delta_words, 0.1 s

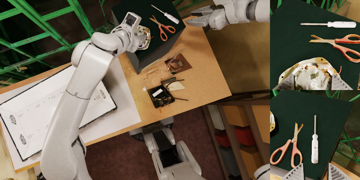R 248 670 374, -48 81 34, 58 0 81, 37. L 16 693 314, 32 80 51, 84 0 -54, 56. Camera 1167, 0 100 9, 100 0 0

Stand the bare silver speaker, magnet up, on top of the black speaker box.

R right 0 tipaway 0 open 1 L right 14 up 4 away 11 tipaway 1 tipright 1 close 40
